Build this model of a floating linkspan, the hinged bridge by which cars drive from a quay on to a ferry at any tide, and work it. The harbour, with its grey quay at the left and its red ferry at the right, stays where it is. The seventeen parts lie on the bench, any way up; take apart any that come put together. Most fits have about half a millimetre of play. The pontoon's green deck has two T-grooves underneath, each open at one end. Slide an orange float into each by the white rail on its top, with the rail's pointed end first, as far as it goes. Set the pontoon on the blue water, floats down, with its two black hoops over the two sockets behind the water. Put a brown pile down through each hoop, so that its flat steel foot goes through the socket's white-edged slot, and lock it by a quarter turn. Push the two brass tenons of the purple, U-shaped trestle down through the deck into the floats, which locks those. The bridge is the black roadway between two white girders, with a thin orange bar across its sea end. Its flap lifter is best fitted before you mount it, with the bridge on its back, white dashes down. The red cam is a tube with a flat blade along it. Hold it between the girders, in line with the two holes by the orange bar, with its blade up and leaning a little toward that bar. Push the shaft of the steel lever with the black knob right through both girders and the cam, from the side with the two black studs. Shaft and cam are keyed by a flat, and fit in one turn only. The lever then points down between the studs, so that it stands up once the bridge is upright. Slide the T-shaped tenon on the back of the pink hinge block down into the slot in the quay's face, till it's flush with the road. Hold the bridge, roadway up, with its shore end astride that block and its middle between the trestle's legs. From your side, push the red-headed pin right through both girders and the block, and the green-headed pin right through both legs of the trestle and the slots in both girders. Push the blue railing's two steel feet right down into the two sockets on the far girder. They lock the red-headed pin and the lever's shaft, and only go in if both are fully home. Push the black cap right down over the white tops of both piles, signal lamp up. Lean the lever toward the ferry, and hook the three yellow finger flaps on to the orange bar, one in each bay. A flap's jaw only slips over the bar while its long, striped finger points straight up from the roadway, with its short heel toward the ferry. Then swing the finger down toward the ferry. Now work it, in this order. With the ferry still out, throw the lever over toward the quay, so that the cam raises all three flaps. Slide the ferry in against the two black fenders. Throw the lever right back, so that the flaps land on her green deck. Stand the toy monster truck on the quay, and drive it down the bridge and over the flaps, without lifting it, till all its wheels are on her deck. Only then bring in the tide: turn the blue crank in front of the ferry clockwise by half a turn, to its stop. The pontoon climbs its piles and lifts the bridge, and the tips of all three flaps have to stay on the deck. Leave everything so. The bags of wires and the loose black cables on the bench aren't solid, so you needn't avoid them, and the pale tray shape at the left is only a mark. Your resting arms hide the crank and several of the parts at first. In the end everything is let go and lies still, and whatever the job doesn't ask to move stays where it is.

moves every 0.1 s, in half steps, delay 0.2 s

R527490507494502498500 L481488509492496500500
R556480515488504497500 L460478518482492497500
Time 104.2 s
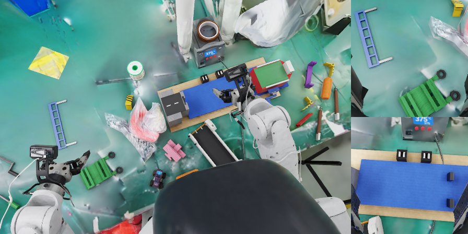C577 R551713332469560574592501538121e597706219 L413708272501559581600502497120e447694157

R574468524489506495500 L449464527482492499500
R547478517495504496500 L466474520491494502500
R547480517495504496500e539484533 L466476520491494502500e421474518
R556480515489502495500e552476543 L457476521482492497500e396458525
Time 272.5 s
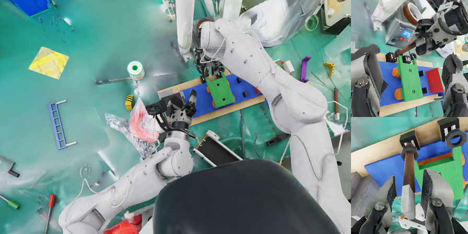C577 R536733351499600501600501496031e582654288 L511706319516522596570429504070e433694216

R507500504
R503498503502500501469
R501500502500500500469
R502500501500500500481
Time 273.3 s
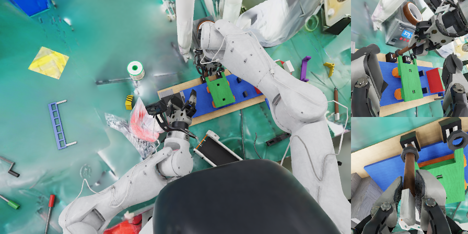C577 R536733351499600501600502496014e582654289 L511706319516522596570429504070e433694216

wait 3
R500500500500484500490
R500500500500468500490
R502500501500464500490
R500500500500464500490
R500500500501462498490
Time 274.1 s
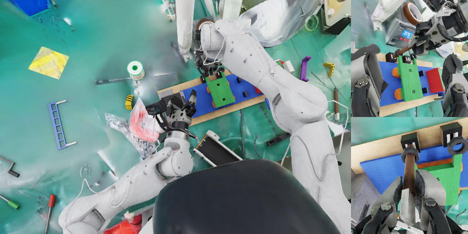C577 R535733351498600500599502514014e582653289 L511706319516522596570429504070e433694216

R500500500501462498490
R500500500500462500490
R500500500500462500490
R500500500501464498490e495484503
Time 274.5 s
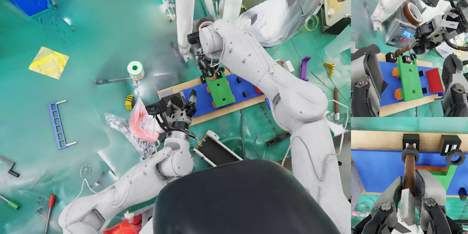C577 R535733351498600500591502541014e581652289 L511706319516522596570429504070e433694216

R500500500501464498490e495482505
R502500501501462498490
R500500500500462500490
R500500500500462500490
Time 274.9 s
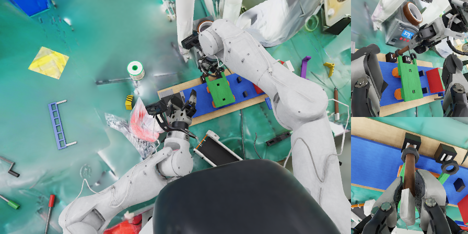C577 R535733351498600500579502561014e581650289 L511706319516522596570429504070e433694216

R500500500500462500490
R500500500501462498490
R498500499501464498490
R498500499500464500490
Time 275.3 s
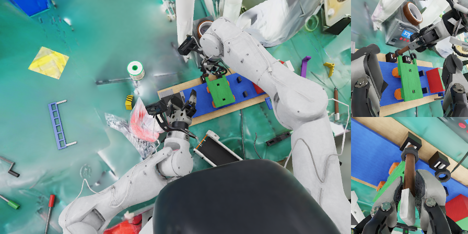C577 R535733351498600499556502583014e581649290 L511706319516522596570429504070e433694216

R500500500500462500490
R500500500500462500490
R498500499500462500490e493486502
R498500499501462498490e493486502
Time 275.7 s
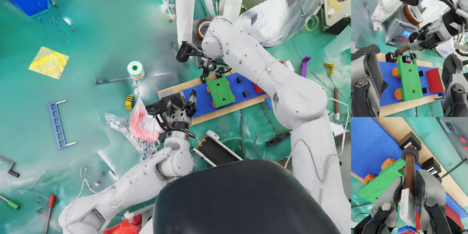C577 R535733351498600499531502595014e580648290 L511706319516522596570429504070e433694216

R498500499501462498490
R498500499500478500490
hold
hold
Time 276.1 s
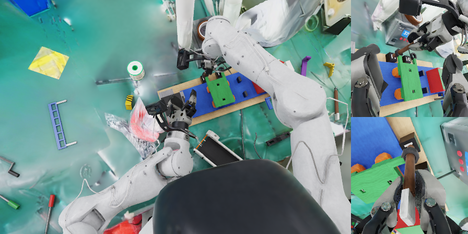C577 R535733351499600499510501600014e579647290 L511706319516522596570429504070e433694216

hold
R498500499500500500514
R500500500500500500514
R500500500500500500511
hold
